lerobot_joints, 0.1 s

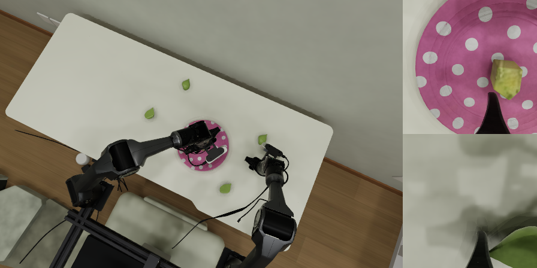R joints 8 130 -74 0 38 10, 385 -257 15, 0 -1 -100, -4 -100 1, 55. L joints -38 134 -105 0 63 78, 359 8 87, -1 -5 -100, -89 46 -1, 46. Camera 234 -54 1097, 16 8 -98, 46 -89 0
{"right_j1.pos": 7.9, "right_j2.pos": 129.9, "right_j3.pos": -74.4, "right_j4.pos": 0.0, "right_j5.pos": 38.0, "right_j6.pos": 10.2, "right_grip.pos": 56, "left_j1.pos": -38.0, "left_j2.pos": 133.6, "left_j3.pos": -104.6, "left_j4.pos": 0.0, "left_j5.pos": 63.0, "left_j6.pos": 77.8, "left_grip.pos": 46}

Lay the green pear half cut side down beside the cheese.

{"right_j1.pos": 7.9, "right_j2.pos": 123.0, "right_j3.pos": -73.0, "right_j4.pos": 1.4, "right_j5.pos": 43.7, "right_j6.pos": 8.3, "right_grip.pos": 49, "left_j1.pos": -34.0, "left_j2.pos": 123.5, "left_j3.pos": -99.7, "left_j4.pos": -11.6, "left_j5.pos": 66.8, "left_j6.pos": 68.7, "left_grip.pos": 47}
